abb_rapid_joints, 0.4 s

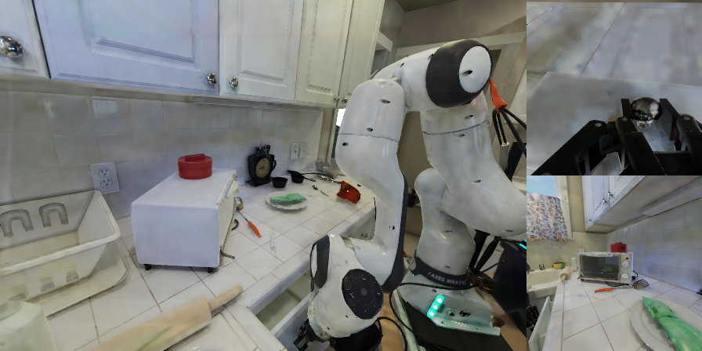R joints 21 26 16 -145 -72 144 133, 319 184 -132, 21 -40 -89, 49 83 -26, 32. Camera 326 628 448, 30 -90 -30, -94 -33 6
MoveAbsJ [20.8,26.4,15.5,-145.5,-72.3,144.3,133.0], vmax, fine, tool0;
g_MoveTo 31.6;

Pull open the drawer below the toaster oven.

MoveAbsJ [25.6,25.9,20.5,-148.7,-67.3,142.8,138.9], vmax, fine, tool0;
g_MoveTo 0.0;
